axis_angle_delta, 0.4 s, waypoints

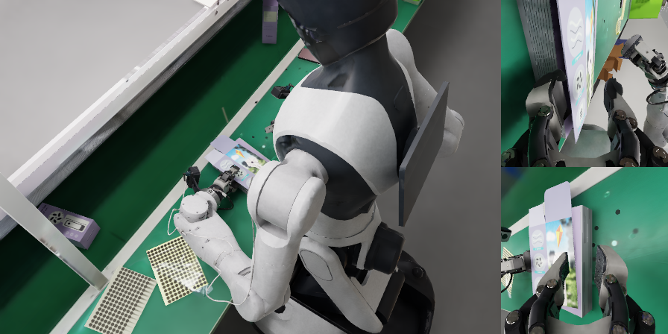R 264 -171 114, 72 31 -63, -16 -80 -57, 31. L 283 27 73, 6 -93 -37, -4 -37 93, 41. Camera -132 579 1148, 30 -47 -83, -84 -54 0

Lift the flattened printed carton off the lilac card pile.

right position: 0.0 0.0 0.0; rotation: 0.59 0.57 -0.58 0.1; gripper: 3.1
left position: -0.1 0.1 0.6; rotation: -0.11 -0.86 -0.50 0.5; gripper: 0.0
